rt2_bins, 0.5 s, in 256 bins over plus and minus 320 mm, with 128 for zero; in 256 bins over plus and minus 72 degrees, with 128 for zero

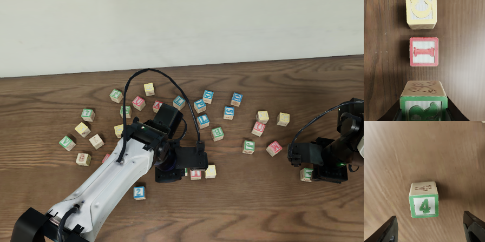R 341 -378 65, 0 2 -100, 97 -24 -1, 56. L 365 -13 63, -2 -33 -94, -100 1 2, 29. Camera 168 -15 749, 45 -2 -89, -7 -100 -1

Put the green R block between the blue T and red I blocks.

0 126 127 113 127 130 128 100 127 129 108 129 129 129 215
